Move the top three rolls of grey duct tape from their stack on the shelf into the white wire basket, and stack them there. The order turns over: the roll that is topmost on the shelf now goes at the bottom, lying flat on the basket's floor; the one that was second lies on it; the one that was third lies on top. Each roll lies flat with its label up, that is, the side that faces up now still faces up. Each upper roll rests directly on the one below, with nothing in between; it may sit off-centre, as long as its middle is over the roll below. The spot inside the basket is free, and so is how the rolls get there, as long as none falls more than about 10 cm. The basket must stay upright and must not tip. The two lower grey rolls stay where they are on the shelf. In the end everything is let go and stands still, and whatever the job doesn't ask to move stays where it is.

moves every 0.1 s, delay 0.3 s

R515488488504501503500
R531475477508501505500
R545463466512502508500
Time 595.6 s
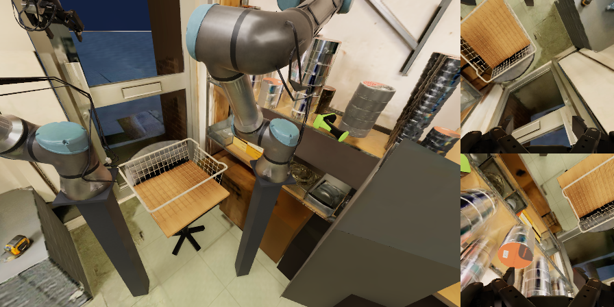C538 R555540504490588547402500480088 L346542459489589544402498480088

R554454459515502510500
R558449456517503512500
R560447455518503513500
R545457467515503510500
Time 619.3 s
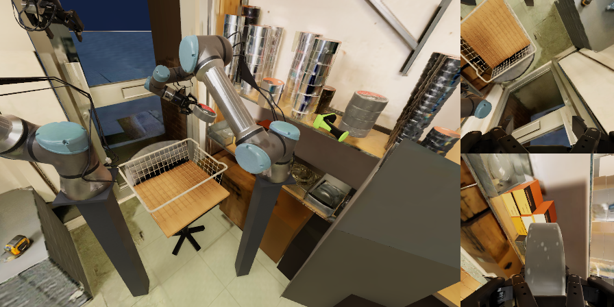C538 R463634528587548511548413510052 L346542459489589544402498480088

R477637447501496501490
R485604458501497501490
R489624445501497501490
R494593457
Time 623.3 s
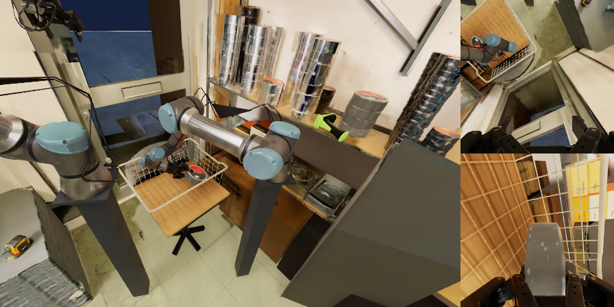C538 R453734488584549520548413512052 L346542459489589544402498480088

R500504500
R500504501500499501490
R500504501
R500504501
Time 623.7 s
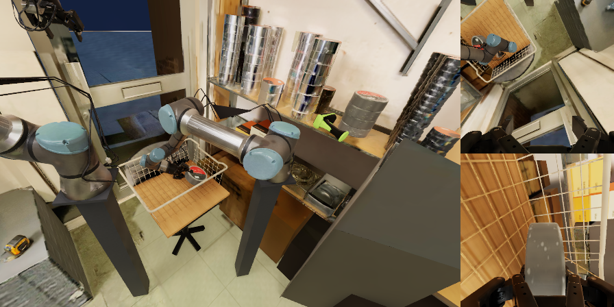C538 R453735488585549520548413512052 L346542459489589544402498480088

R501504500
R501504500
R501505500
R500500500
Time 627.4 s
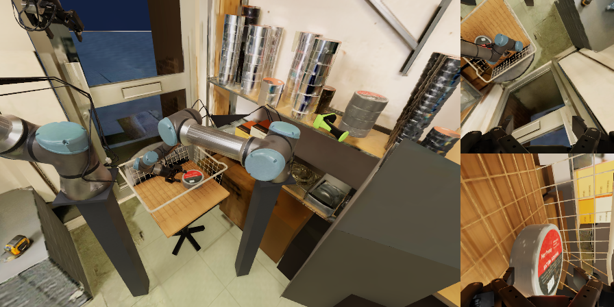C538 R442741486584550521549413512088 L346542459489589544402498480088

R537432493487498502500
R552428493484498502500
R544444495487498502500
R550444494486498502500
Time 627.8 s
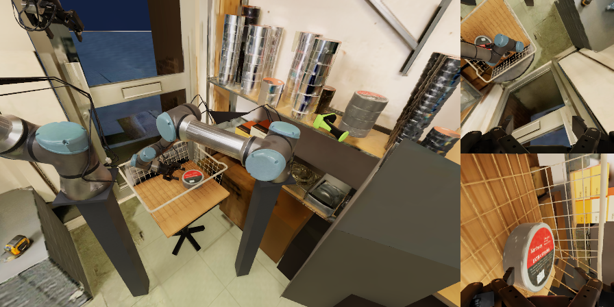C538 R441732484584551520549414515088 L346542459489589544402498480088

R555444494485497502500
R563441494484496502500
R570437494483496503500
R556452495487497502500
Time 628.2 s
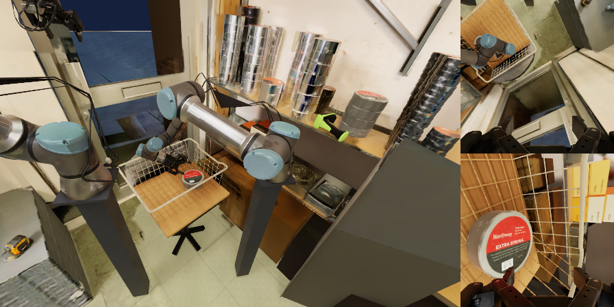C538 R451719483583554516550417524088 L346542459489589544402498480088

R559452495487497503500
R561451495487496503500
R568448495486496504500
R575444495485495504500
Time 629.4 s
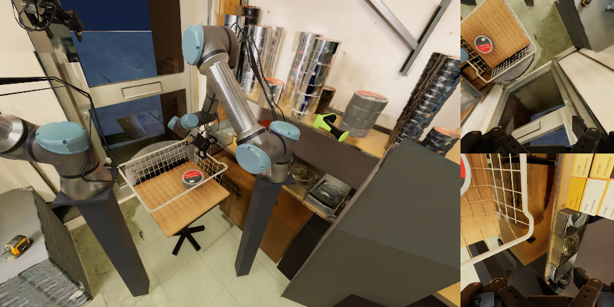C538 R495681481577564504551434556088 L346542459489589544402498480088

R569450495489494505500
R575445494488494506500
R559457495491495504500
R561456494491495504500
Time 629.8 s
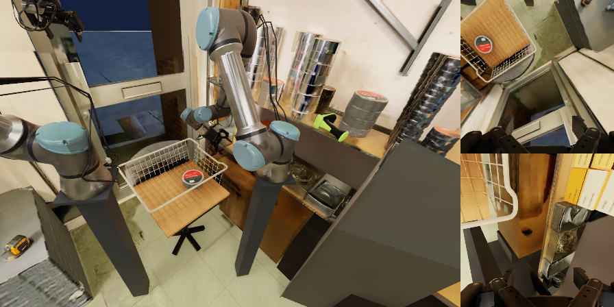C538 R513668480574567500551443565088 L346542459489589544402498480088

R563455493491495505500
R569450493491494505500
R575446492490493505500
R559458493492495504500
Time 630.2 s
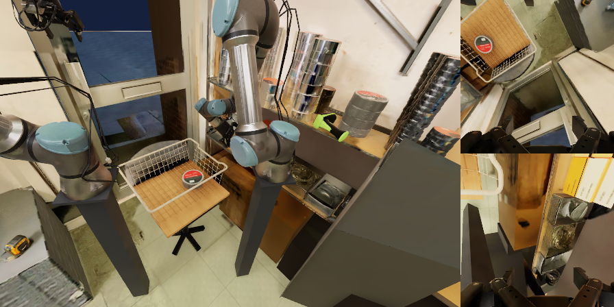C538 R527658479572570498550450571088 L346542459489589544402498480088

R560456491492494504500
R562455490493494504500
R568450489492494504500
R574445488492493504500
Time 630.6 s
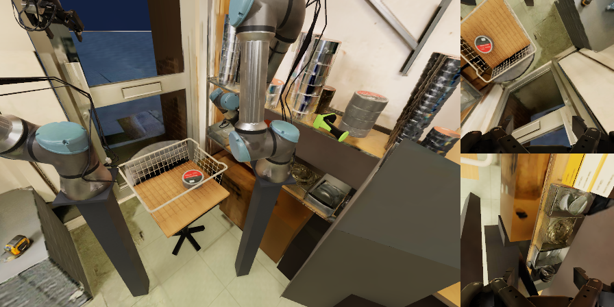C538 R543646478569572496548458577088 L346542459489589544402498480088

R558457490494495503500
R560456489494495502500
R562455488494495502500
R568450487494494502500
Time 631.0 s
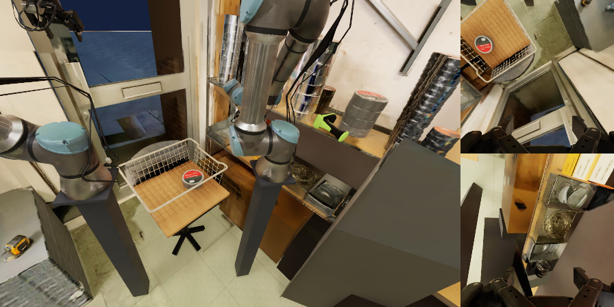C538 R558634476567574495546465582088 L346542459489589544402498480088

R573447486494493502500
R556458489495494502500
R557458489495494501500
R559456489495494501500
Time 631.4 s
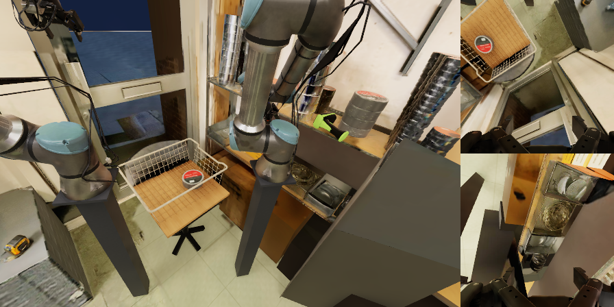C538 R575622473565576494542471586088 L346542459489589544402498480088

R566451489495493501500
R573447490494492501500
R558457493496493501500
R560455494496492501500
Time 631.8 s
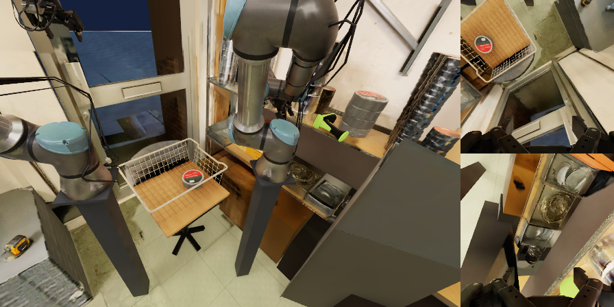C538 R590611471564576494538475589088 L346542459489589544402498480088

R563453494495491500500
R570448496495490500500
R557458497496492500500
R560456498496491500500
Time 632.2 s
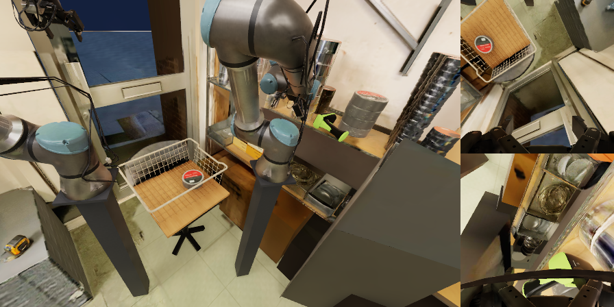C538 R605600469564577495533479592088 L346542459489589544402498480088

R564454501495489500500
R571449503495487500500
R557460503496489500500
R561458505495488500500
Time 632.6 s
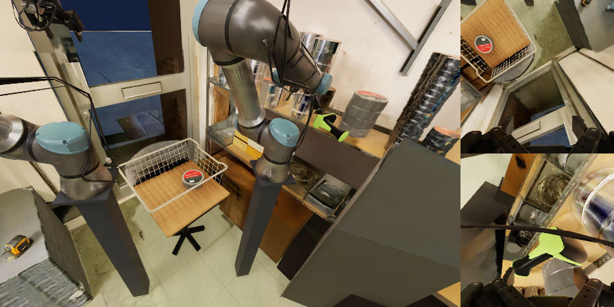C538 R620589468564577497526483595088 L346542459489589544402498480088

R564456507495487500500
R571451510494485500500
R558461508495488500500
R561459509495487500500
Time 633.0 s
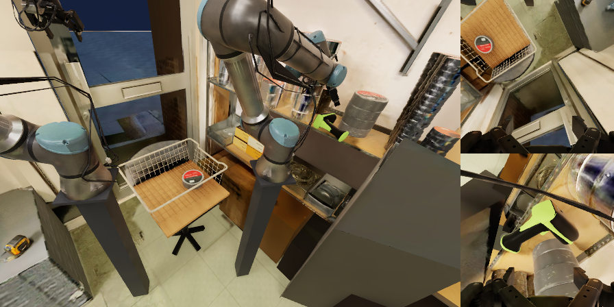C538 R635578469564577500516486598088 L346542459489589544402498480088

R565458511495486500500
R572453513495484500500
R578450515494482500500
R562461512495485500500
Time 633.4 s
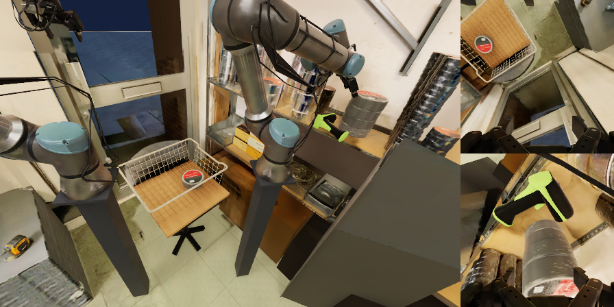C538 R648569471564577503506490599088 L346542459489589544402498480088

R563460512495485499500
R566459513495484499500
R573455515495482499500
R559464512496485499500
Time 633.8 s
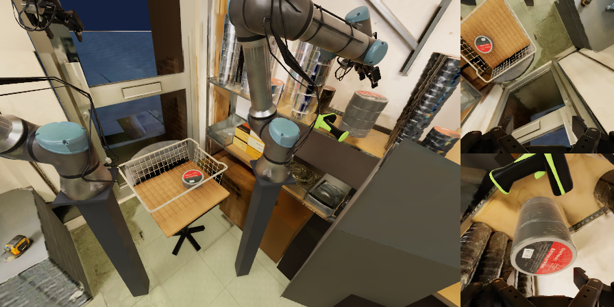C538 R667556475563577509492495600088 L346542459489589544402498480088

R542475508497489499500
R524486505499494500500
R513494502499497500500
R506498501
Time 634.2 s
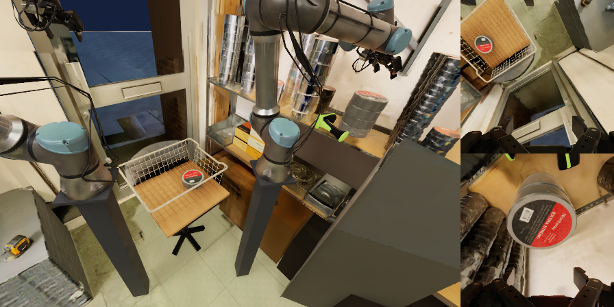C538 R682547478562577514479499598088 L346542459489589544402498480088

R504500501
R502500501
hold
hold
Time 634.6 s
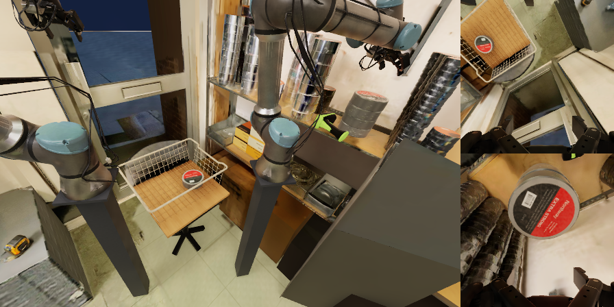C538 R686544479562577516475500597088 L346542459489589544402498480088

hold
hold
hold
R502506501
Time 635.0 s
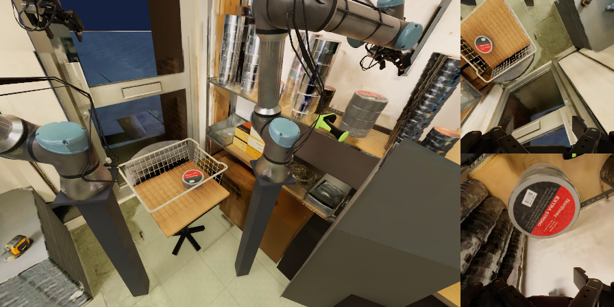C538 R687544479562577516475500597088 L346542459489589544402498480088

R505511502
R508516502
R510520503
R511521503
R510521503
R511521504
R511522504
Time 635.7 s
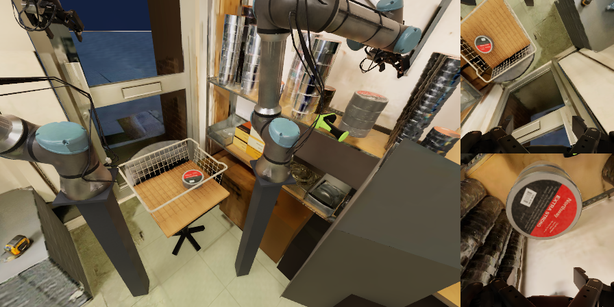C538 R688547479562577516475500597088 L346542459489589544402498480088

R511522504
R511522504
R512523504
R511521504
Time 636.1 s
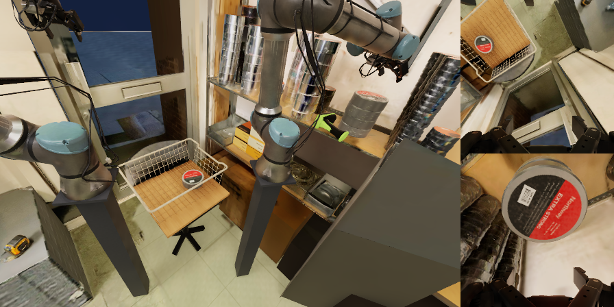C538 R691552480562577516475500597088 L346542459489589544402498480088

R511522504
R511522504
R511522504
R512522504
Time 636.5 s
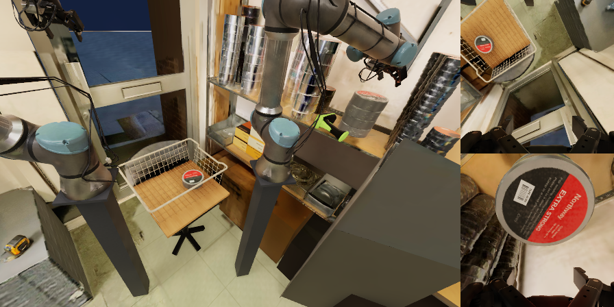C538 R693556481562577516475500597088 L346542459489589544402498480088

R512522504
R511521503
R510522503
R508523502
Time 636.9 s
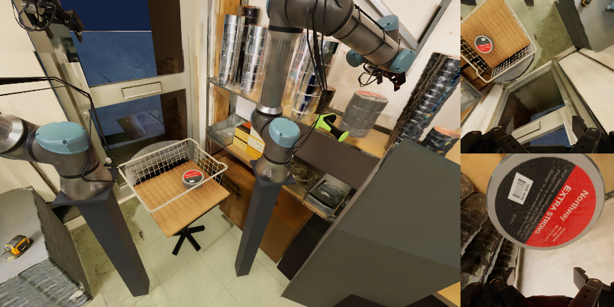C538 R696562482562577516475500597088 L346542459489589544402498480088

R508524502
R506523502
R504522501
R502521500
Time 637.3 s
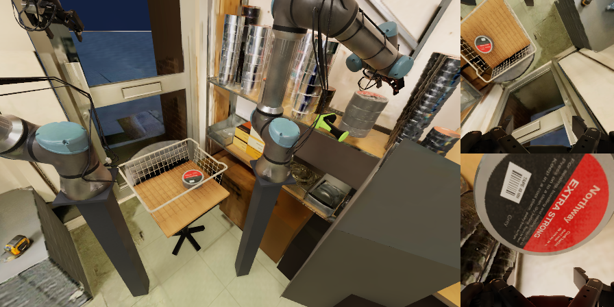C538 R699566483562577516475500597088 L346542459489589544402498480088

R495516498
R488511497
R483507495
R479503494
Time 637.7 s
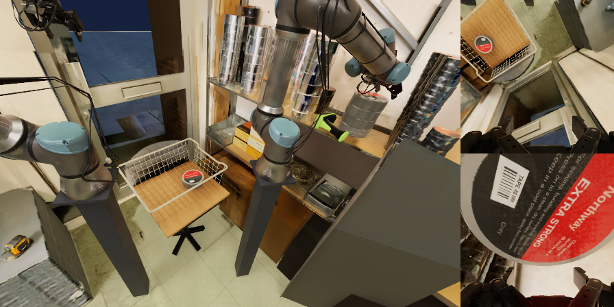C538 R700572484562577516475500597088 L346542459489589544402498480088

R477500494
R476500494
R475501494
R476501494
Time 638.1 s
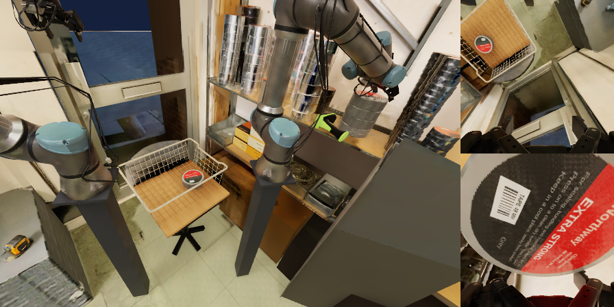C538 R697574483562577516475500597088 L346542459489589544402498480088

R478501494
R479501495
R481492495
R483483496
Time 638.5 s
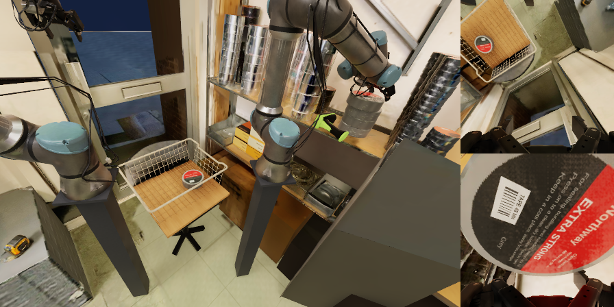C538 R691574481562577516475500597088 L346542459489589544402498480088

R480476495506505500500
R478472494511511499500
R475470493516517499500
R473471492519520499500
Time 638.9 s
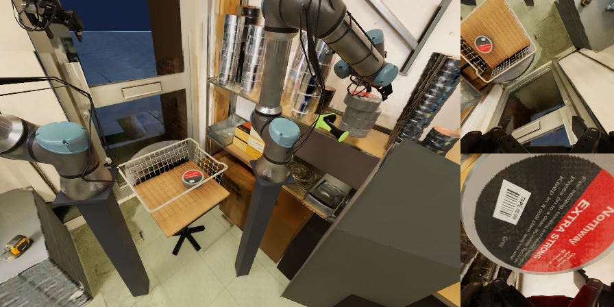C538 R687572480562577516475500597088 L346542459489589544402498480088

R472474492521521498500
R472477492521521497500
R472479493522521497500
R472480493522520496500
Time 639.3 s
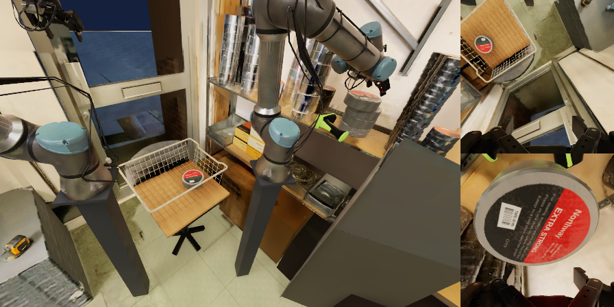C538 R682566479564575517484491598088 L346542459489589544402498480088

R472481493523520496500
R473481493523519496500
R473481493523519496500
R473481493523518496500
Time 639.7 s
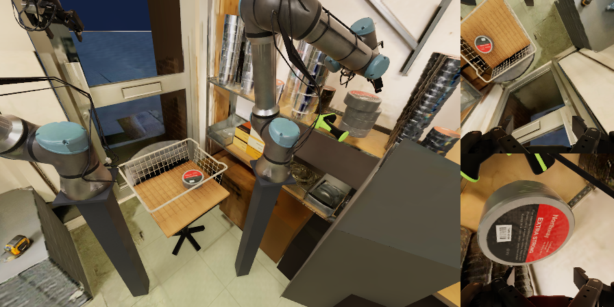C538 R674560477569570518503472596088 L346542459489589544402498480088

R473481492524518496500
R472481492524517496500
R472481492524517497500
R472481493525516497500
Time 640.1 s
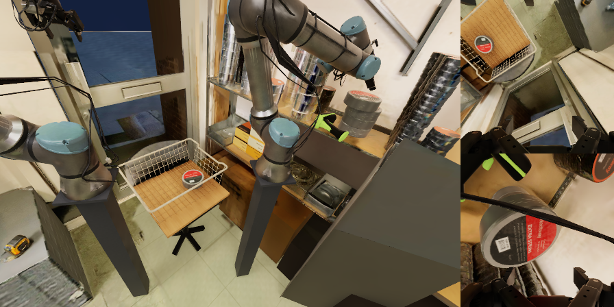C538 R668555475574564520517454587088 L346542459489589544402498480088

R473481493525516497500
R473482493525516497500
R476491494523514497500
R480501495520512498500
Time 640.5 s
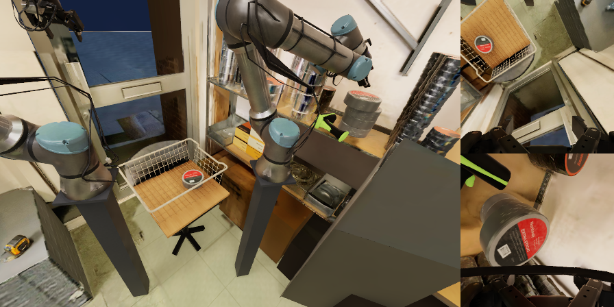C538 R661551473579558521527437573088 L346542459489589544402498480088

R485507496516509498500
R487513496514507499500
R488516496513507499500
R489516497511506499500
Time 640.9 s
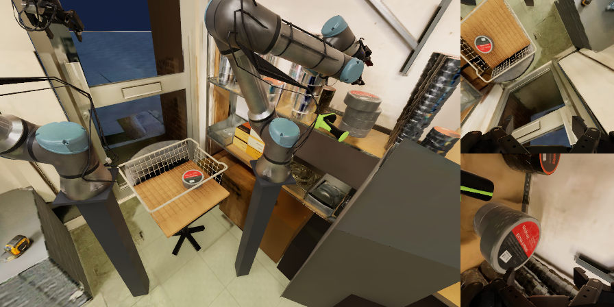C538 R656548472583552522533424555088 L346542459489589544402498480088

R492518497510506499500
R494520498510505499500
R495522499510505499500
R496524499510505499500
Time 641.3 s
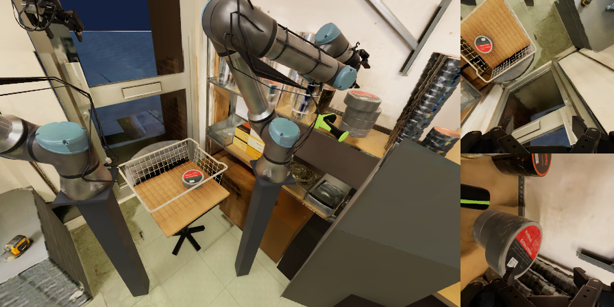C538 R653552471585549522535418545088 L346542459489589544402498480088

R497524499509504499500
R497524499509504499500
R498524499509504499500
R498523499509504499500
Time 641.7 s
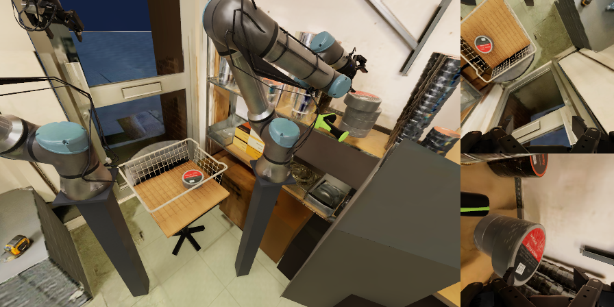C538 R652556471586546522536415537088 L346542459489589544402498480088

R498522499508504499500
R498520499508503499500
R498518499507503499500
R498515500506502499500
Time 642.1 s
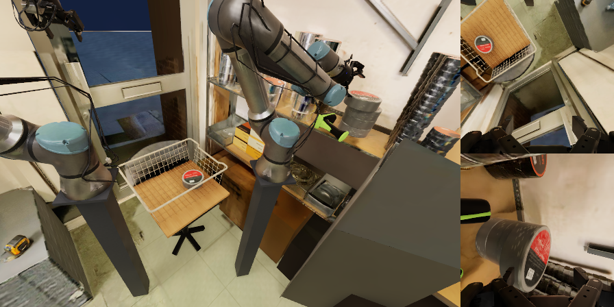C538 R651562471587543523537411528088 L346542459489589544402498480088

R498514500505502499500
R499513500504502499500
R499512500504502500500
R499511500504502500500
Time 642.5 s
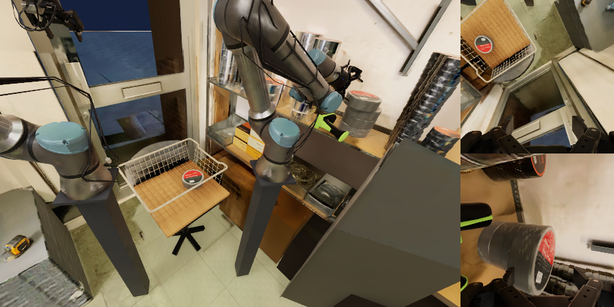C538 R651566470588541523537410522088 L346542459489589544402498480088

R499510499504502500500
R499509499504502500500
R499509499503501500500
R499508500503501500500
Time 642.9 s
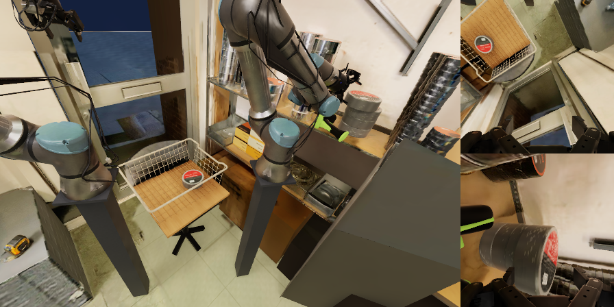C538 R650569471589540523536409518088 L346542459489589544402498480088

R499507500
R499506500
R499506499502501499500
R499506499
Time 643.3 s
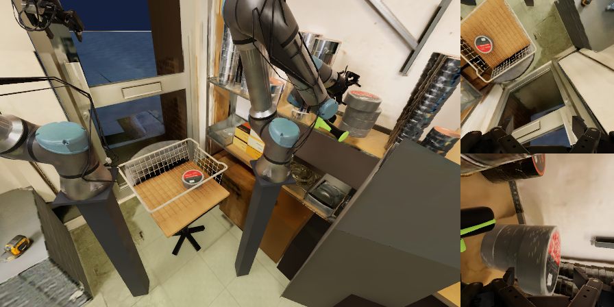C538 R650571470589539523537408515088 L346542459489589544402498480088

R499505499
R499505500502501500500
R499505500
R499505500
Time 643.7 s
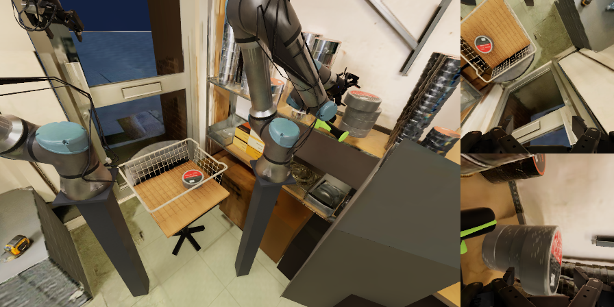C538 R650572470589539523536408513088 L346542459489589544402498480088

R500505500502501500500
R500505500
R500505500
R499505500502501500500
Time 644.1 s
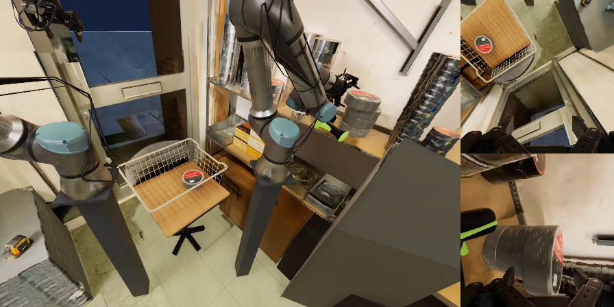C538 R650573470589538523536408512088 L346542459489589544402498480088

R499504500
R499503499
R499502499
hold
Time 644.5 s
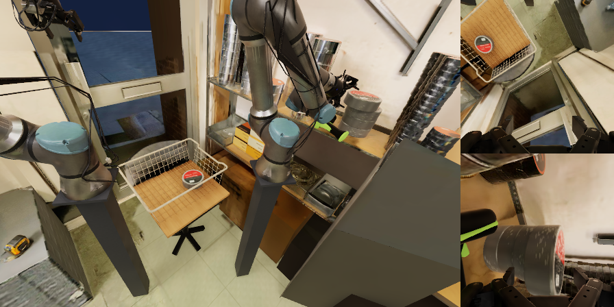C538 R650574470590538523536407510088 L346542459489589544402498480088

hold
hold
hold
hold
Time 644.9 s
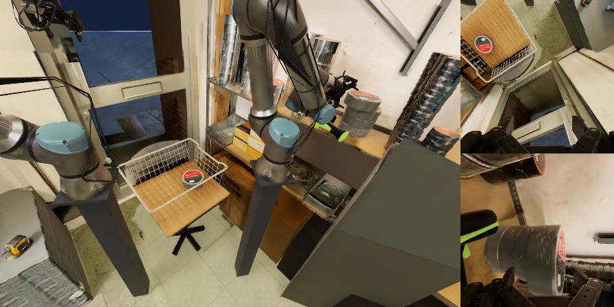C538 R650575470590538523536407509088 L346542459489589544402498480088

R506502502
R512504503
R517505504
R521505505
R522506506500499499500
R523507506
R523507506
R521506505
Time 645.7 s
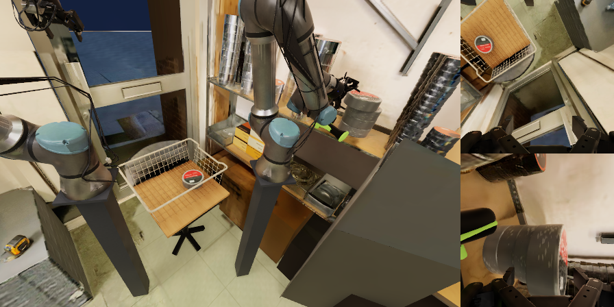C538 R653576471590538523537407509088 L346542459489589544402498480088

R518505504
R516504504
R512495503499500500460
R509485503499500500460
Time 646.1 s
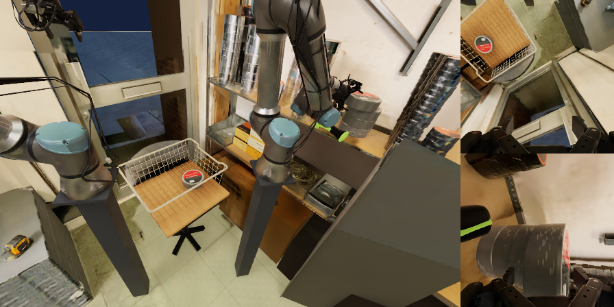C538 R658578472590537524536407509088 L346542459489589544402498480088

R507476502499500500460
R505470502
R504466502500499500460
R504465502500499500460
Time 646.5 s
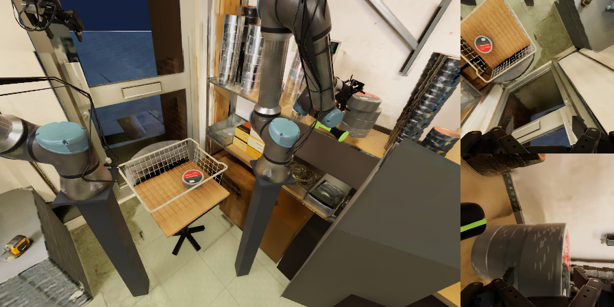C538 R661578473590538524536407510082 L346542459489589544402498480088

R501465501500499500460
R499465500500500499460
R497466499500500499460
R495466499500500499460
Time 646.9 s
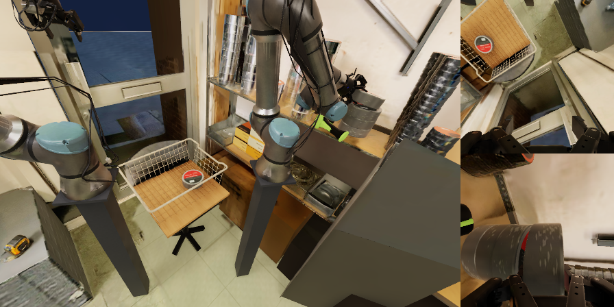C538 R662572473589538524537407510057 L346542459489589544402498480088

R477460497500503500460
R459456494500506501460
R443452492500508502490
R432449490499510502490
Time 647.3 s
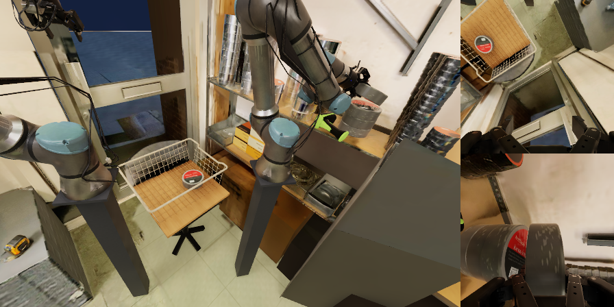C538 R662563473589538524537408510052 L346542459489589544402498480088

R426448489499511502490
R442459491499509501490
R440459490500509501490
R438458490500509501490
